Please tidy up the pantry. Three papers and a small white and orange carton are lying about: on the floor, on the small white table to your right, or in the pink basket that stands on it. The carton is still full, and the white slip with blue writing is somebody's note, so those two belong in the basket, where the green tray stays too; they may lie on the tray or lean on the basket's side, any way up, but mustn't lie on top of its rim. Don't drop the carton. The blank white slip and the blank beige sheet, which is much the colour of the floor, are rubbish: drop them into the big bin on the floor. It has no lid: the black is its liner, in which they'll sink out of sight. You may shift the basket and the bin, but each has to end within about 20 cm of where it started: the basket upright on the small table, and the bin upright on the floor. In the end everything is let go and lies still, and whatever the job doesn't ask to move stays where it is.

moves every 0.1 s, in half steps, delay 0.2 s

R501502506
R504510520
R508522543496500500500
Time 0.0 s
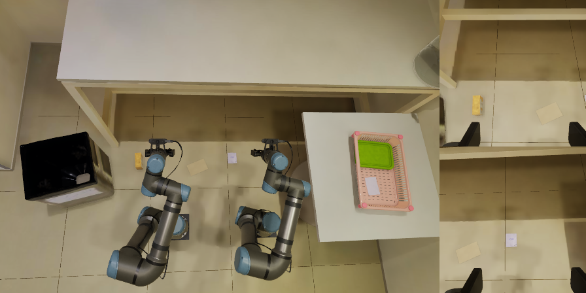C571 R599902377497588547600502503088 L461898373497586551600501504087

R513538567492500501500
R513554589490500501500
R514570607490500501500
R516592621490500501500
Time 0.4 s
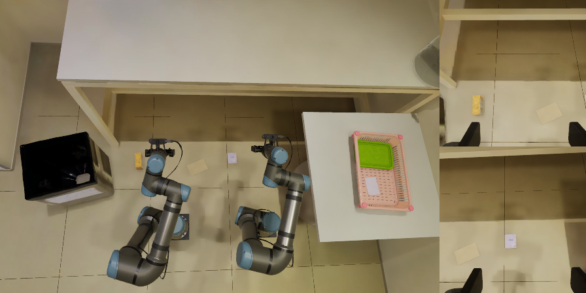C571 R601907387496590544600503503088 L461898373497586551600501504087

R515614633488500501500
R511638638486500501500
R507662638484500500500
R503686630484500500500
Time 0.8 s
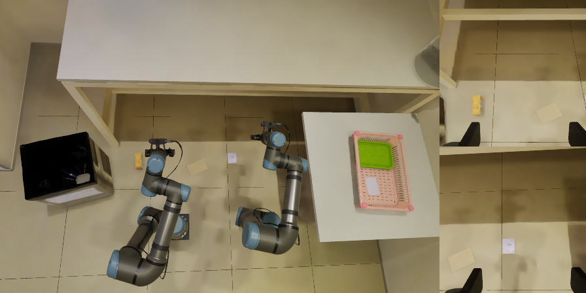C571 R604930413496593536600504503088 L461898373497586551600501504087

R498708621484500500500
R490730607482498500500
R487746590482498500500
R480760568482498500500
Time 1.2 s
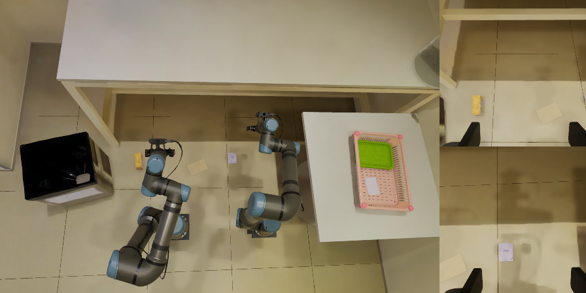C571 R604963432496596527600504503088 L461898373497586551600501504087

R478768544484500498500
R474770521484500498500
R472766497484500498500
R471758475484500498500
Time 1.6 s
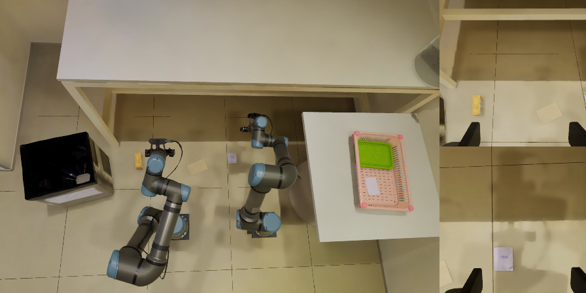C571 R599999442497599516600503503088 L461898373497586551600501504087

R472744457486498497500
R474728442486498497500
R476704434488498497500
R479680430488500497500
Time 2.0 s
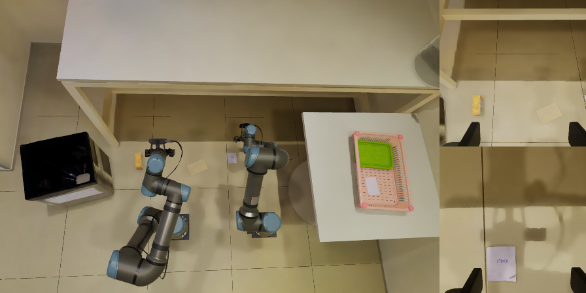C571 R595999434498600506600502504088 L461898373497586551600501504087

R481650431492500497500
R486620439492500499500
R489586453
R495552470
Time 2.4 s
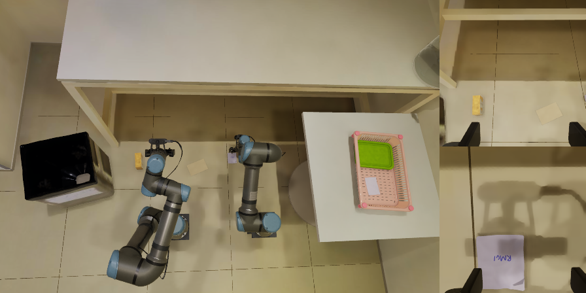C571 R592999423500600501600500504088 L461898373497586551600501504087

R497524486
R499508494
R500502496
hold
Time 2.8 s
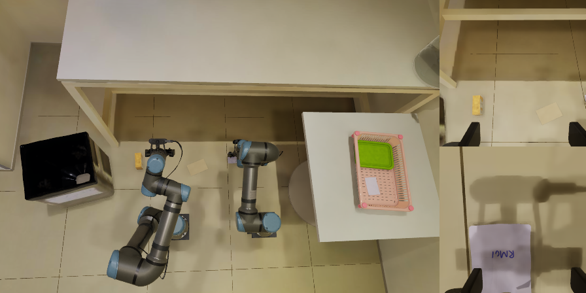C571 R591999420500600500600500504088 L461898373497586551600501504087

hold
hold
hold
R500502500498500500460
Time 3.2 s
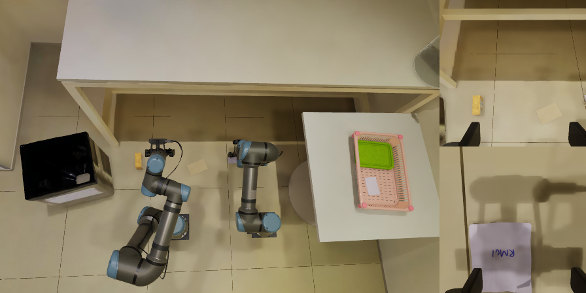C571 R591999420500600500600500504088 L461898373497586551600501504087

R500504502498500500460
R500506502500500500460
R502506502500500500470
R502504502500500500485
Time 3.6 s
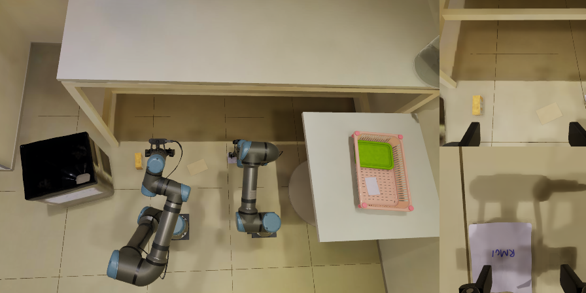C571 R591999420500600500600500504051 L461898373497586551600501504087

R502504502500500500494
R502504502
R502506504
R502506502
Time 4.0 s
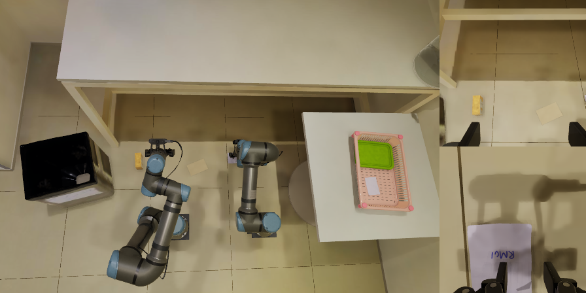C571 R591999420500600500600500504040 L461898373497586551600501504087

R502506504
R504504502
R504504504
R502504502
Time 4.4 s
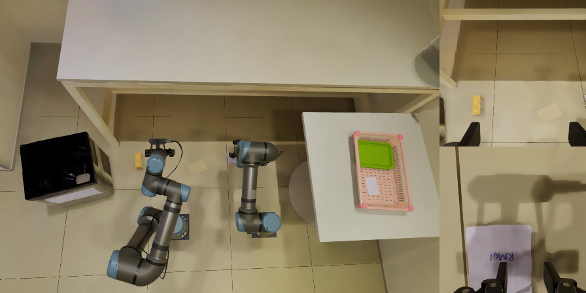C571 R592999420500600500600500504040 L461898373497586551600501504087

R502506502
R502504502
R502504504
R502504504
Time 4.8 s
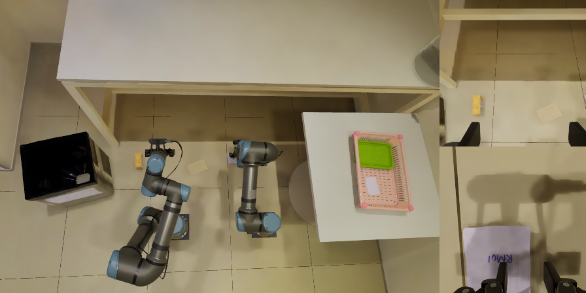C571 R592999420500600500600500504040 L461898373497586551600501504087

R502504504
R502504502500498500500
R502504502
R502506502
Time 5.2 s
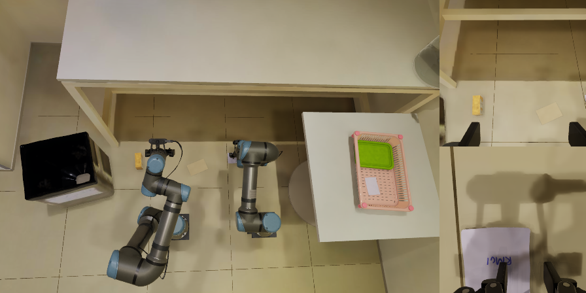C571 R592999421500600500600500505040 L461898373497586551600501504087

R502504502
R502504504
R502504502
R502504502
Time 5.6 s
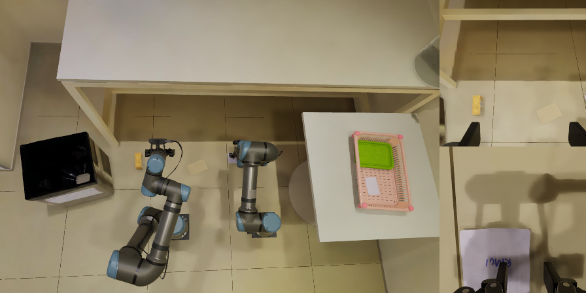C571 R592999421500600500600501505040 L461898373497586551600501504087

hold
R500502502
R500504502
R500504502
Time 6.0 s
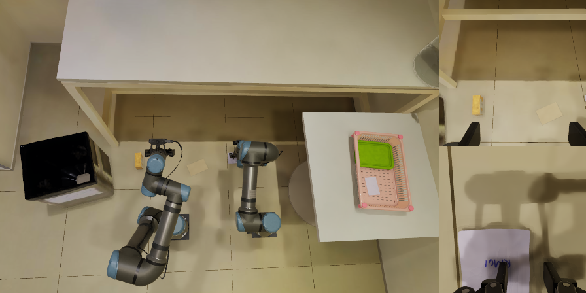C571 R592999421500600500600501505040 L461898373497586551600501504087

R500504500
R500500500
hold
R500498500
R500496500
R500494500
R500494500
R500494500
R500494500
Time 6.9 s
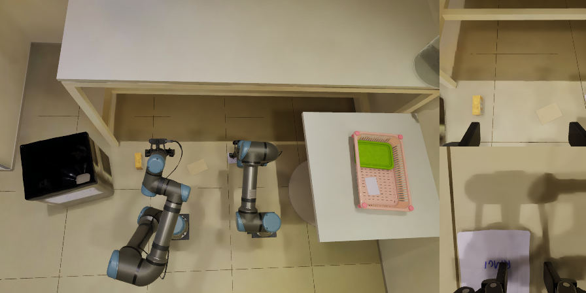C571 R592999421500600500600501505040 L461898373497586551600501504087

R500494500
R500494502
R500496502
hold
hold
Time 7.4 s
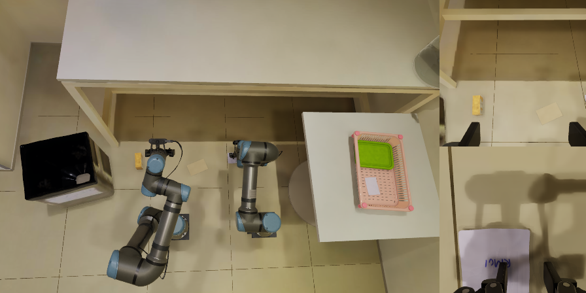C571 R592999421500600500600501505040 L461898373497586551600501504087

hold
R500498502500500500460
R500498502500500500460
R500500500500500500462
R500500500500500500477
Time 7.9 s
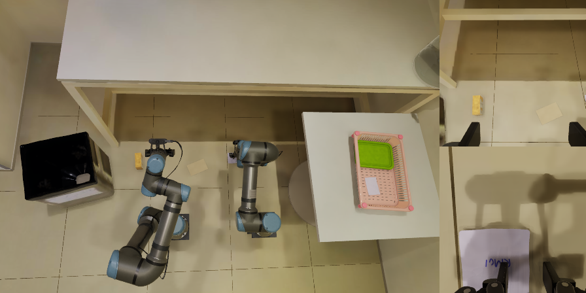C571 R592999421500600500600501505023 L461898373497586551600501504087

R500500500500500500492
R500500500500500500492
R500500500500500500492
hold
R502454498
R506406497502500498492
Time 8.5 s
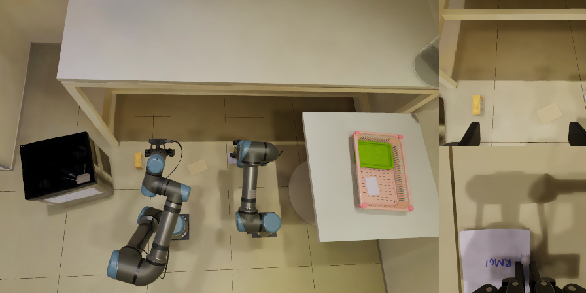C571 R592999421500600500600501505008 L461898373497586551600501504087

R512368495504500496492
R515368492505498493492
R517370490505498493492
R519370490507498493492
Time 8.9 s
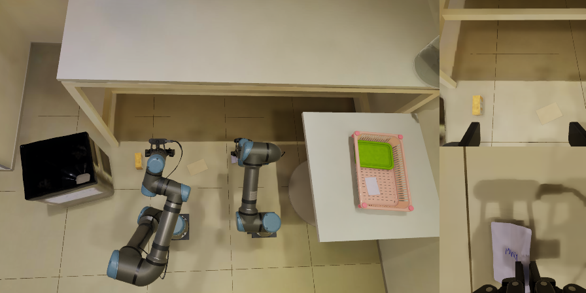C571 R594999420502600502600498505008 L461898373497586551600501504087

R519370490508498495492
R519370488508498495492
R519368490506498495492
R519370490505500493492
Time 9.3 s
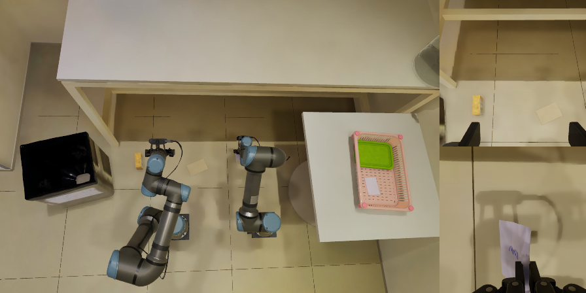C571 R597999418505600506600495506008 L461898373497586551600501504087

R519368490505500493492
R519370488507498493492
R519370490507498493492
R519372490505498493492
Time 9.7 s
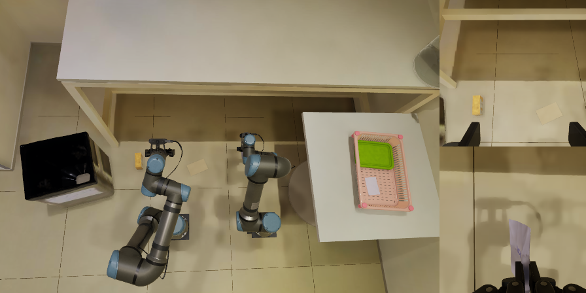C571 R601999416509599510599490507008 L461898373497586551600501504087

R519370490506500495492
R519370488506498495492
R519370488508498495492
R519370488505498493492
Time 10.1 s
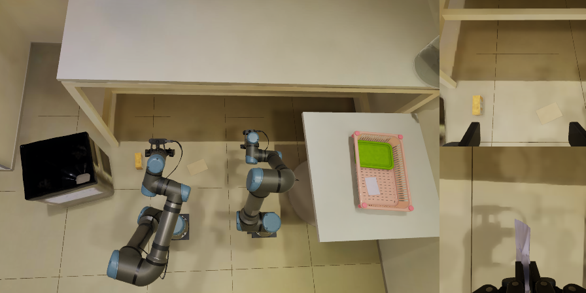C571 R604999414512598514599487507008 L461898373497586551600501504087

R521368490507498493492
R521368490505498493492
R527372487507498493492
R531372485506500495492
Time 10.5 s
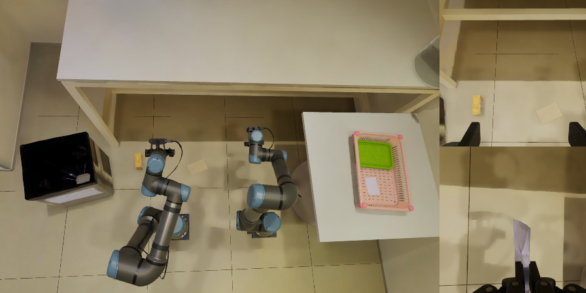C571 R607982412516597517598483508008 L461898373497586551600501504087

R538374480508500495492
R542374478506498495492
R548380473505498493492
R551382471505498493492
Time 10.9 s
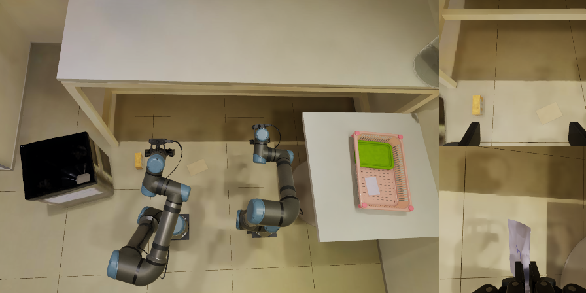C571 R614957408519596522597479508008 L461898373497586551600501504087

R557386468506500495492
R561386466506498495492
R567392461506498495492
R568394459506498495492
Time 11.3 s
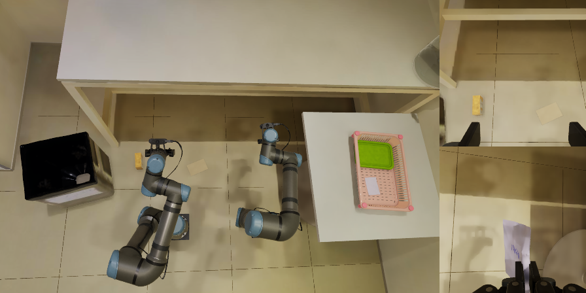C571 R625936402522594525597476508008 L461898373497586551600501504087

R572398457506500495492
R574398459506500495492
R574400457506498495492
R574400457506498495492
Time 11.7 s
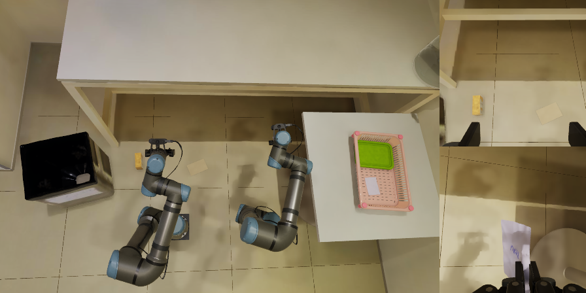C571 R638918394525593528596472508008 L461898373497586551600501504087

R574400457506498495492
R574400457506500495492
R574400457504500496492
R574400457504498496492
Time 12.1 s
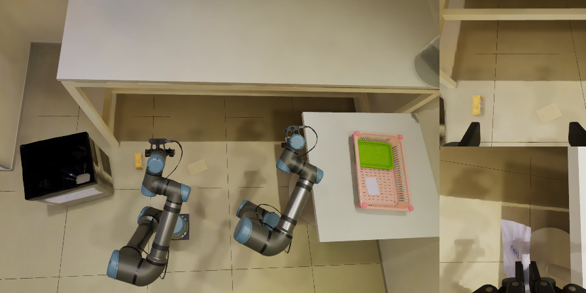C571 R649902388527591531595470508008 L461898373497586551600501504087

R574400457504498496492
R576400456506498495492
R574400455506500495492
R574400455506498495492
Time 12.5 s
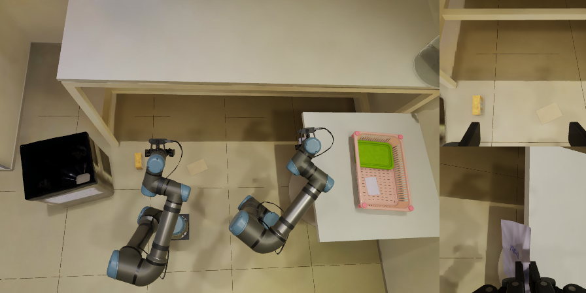C571 R665882379529590534594467507008 L461898373497586551600501504087

R574400457506498495492
R576400456506498495492
R576402458
R574402457504500496492
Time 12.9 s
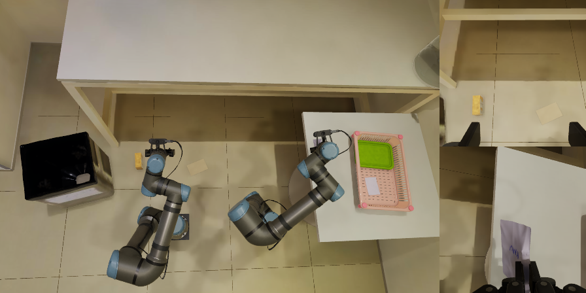C571 R678864370531587537593464507008 L461898373497586551600501504087

R576402456504500496492
R576404456506498495492
R578402456506498495492
R576404458506498495492
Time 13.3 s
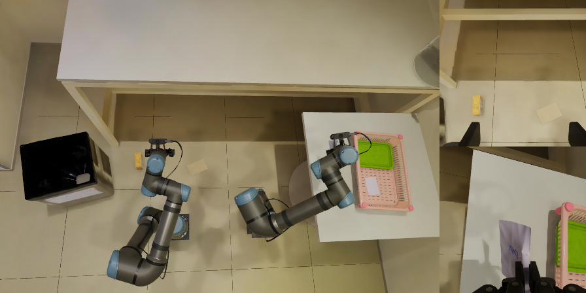C571 R691846363533585540592461507008 L461898373497586551600501504087

R550438473
R523474488
hold
hold
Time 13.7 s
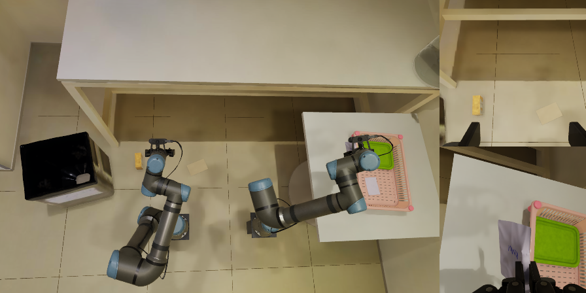C571 R699836358535584541591459506008 L461898373497586551600501504087

hold
hold
hold
hold
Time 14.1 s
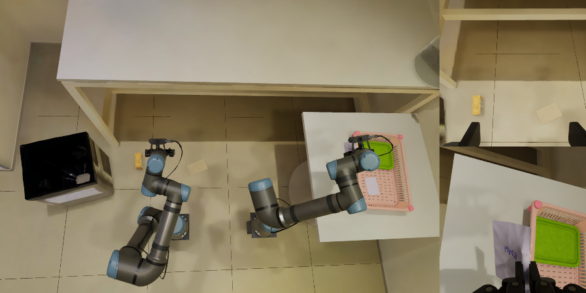C571 R699836358535584541591459506008 L461898373497586551600501504087

hold
hold
hold
hold
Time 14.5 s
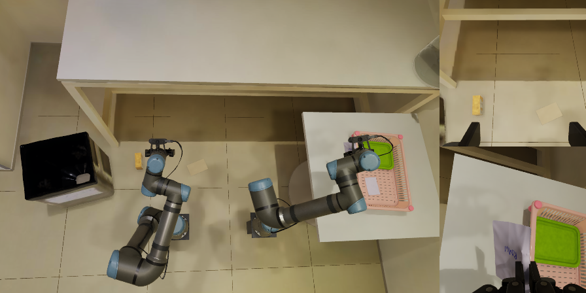C571 R699836358535584542591459506008 L461898373497586551600501504087

R527510505498500500492
R594540517492500503492
R684592534484500504492
R756648554476500506492
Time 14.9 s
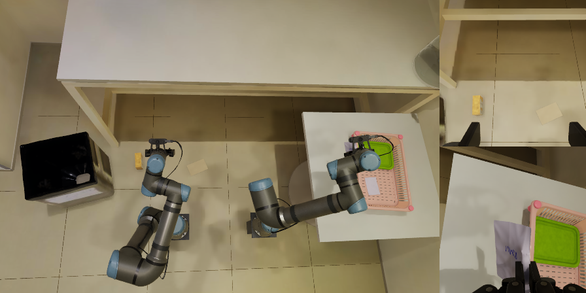C571 R709840360534585539591460507008 L461898373497586551600501504087

R679612539484500504492
R687644546482498506492
R696676551480498504492
R675664547482498504492
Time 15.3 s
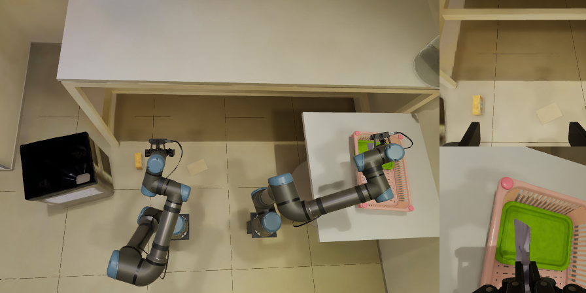C571 R739858366532589531592463511008 L461898373497586551600501504087

R641658543484498504492
R614646535486498503492
R616654537484498504492
R550570517492500501492
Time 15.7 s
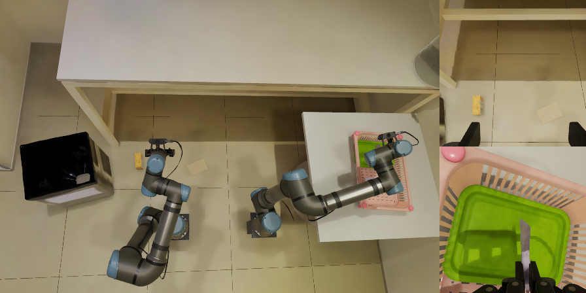C571 R773895375529594520593468517008 L461898373497586551600501504087

R511518507
R498504502
R500504502
R500504502
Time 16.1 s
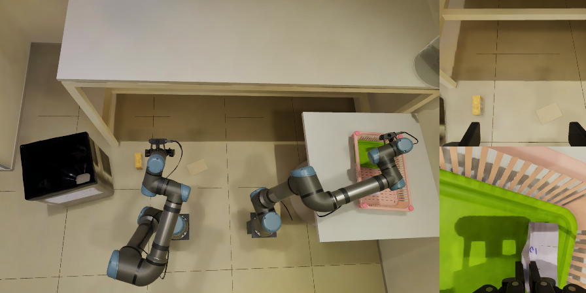C571 R777900377529594518593468517008 L461898373497586551600501504087

R500504502
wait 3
R500502502500500500532
R500502502500500500532
R500502502500500500532
R500502502500500500520
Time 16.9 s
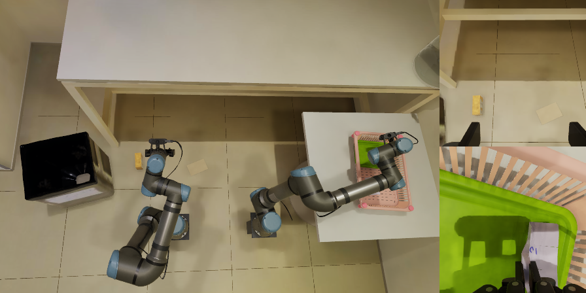C571 R777900377529594518593468517020 L461898373497586551600501504087

R500502502500500500508
hold
hold
hold
